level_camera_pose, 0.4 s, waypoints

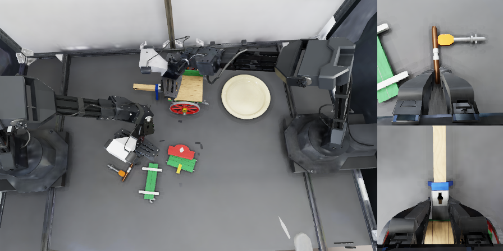R -93 742 379, -45 89 2, 5 0 100, 22. L -192 795 127, -30 79 -53, -87 0 49, 7. Camera 810, -1 95 31, 100 1 0
R477685345455589502505500600022 L452699282470579447413500549007

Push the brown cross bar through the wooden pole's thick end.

R477686345456590502504500600000 L452690284485581443403501526000
